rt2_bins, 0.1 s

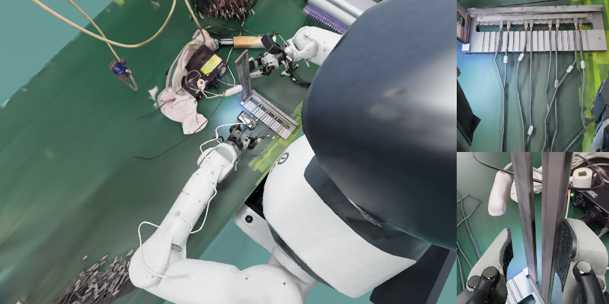R 398 -301 192, 53 82 -22, 80 -57 -19, 38. L 254 -118 168, -7 -86 -50, -100 8 0, 100. Camera 192 121 940, 10 -13 -99, -81 -59 -1

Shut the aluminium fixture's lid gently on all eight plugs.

0 115 128 135 117 107 139 192 128 128 128 128 128 128 43
